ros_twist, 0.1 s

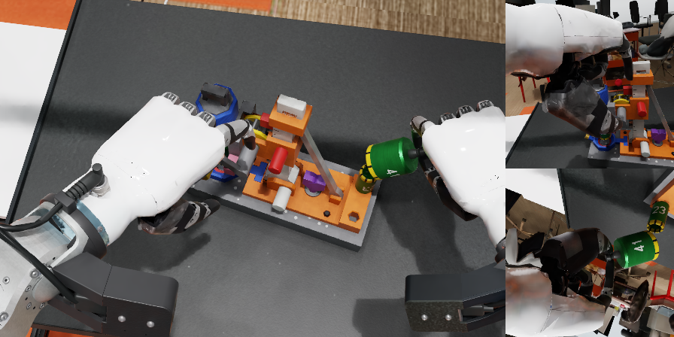R 409 -169 152, 49 25 -84, 69 48 54, 10, tips 10 90 181, 0 116 179, -11 82 116, -28 85 117, -46 87 119. L 323 22 217, 29 -42 -86, -79 40 -46, 59, tips 6 -65 187, -4 -142 183, -16 -84 118, -33 -83 117, -51 -87 118. Camera 93 -33 765, 40 6 -91, 14 -99 0

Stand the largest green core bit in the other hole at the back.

right_twist: {linear: {x: -0.050, y: 0.025, z: -0.004}, angular: {x: 0.67, y: 0.09, z: -0.15}}
right_gripper: {position: 0.000}
right_thumb: {thumb_x: 0.000, thumb_y: 0.000, thumb_z: 0.000}
right_index: {index_x: 0.000, index_y: 0.000, index_z: 0.000}
right_middle: {middle_x: 0.000, middle_y: 0.000, middle_z: 0.000}
right_ring: {ring_x: 0.000, ring_y: 0.000, ring_z: 0.000}
right_little: {little_x: 0.000, little_y: 0.000, little_z: 0.000}
left_twist: {linear: {x: -0.041, y: -0.091, z: 0.045}, angular: {x: 0.28, y: -0.37, z: -0.51}}
left_gripper: {position: 0.063}
left_thumb: {thumb_x: 0.000, thumb_y: 0.000, thumb_z: 0.000}
left_index: {index_x: 0.000, index_y: 0.000, index_z: 0.000}
left_middle: {middle_x: 0.000, middle_y: 0.000, middle_z: 0.000}
left_ring: {ring_x: 0.000, ring_y: 0.000, ring_z: 0.000}
left_little: {little_x: 0.000, little_y: 0.000, little_z: 0.000}
